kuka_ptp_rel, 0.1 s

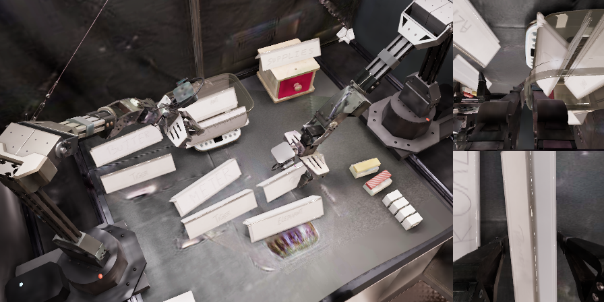R joints -1 11 35 1 25 -3, 6 -81 17, -2 32 -95, 100 3 -1, 61. L joints 44 0 40 -64 33 95, 202 106 119, -5 -71 -70, 100 -7 -1, 3. Camera -388 331 928, 50 -26 -82, -46 -89 0

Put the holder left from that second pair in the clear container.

R: PTP_REL {A1 -0.50, A2 -2.39, A3 -1.78, A4 0.17, A5 4.13, A6 -0.55}
R: GRIP(21.1)
L: GRIP(0.0)
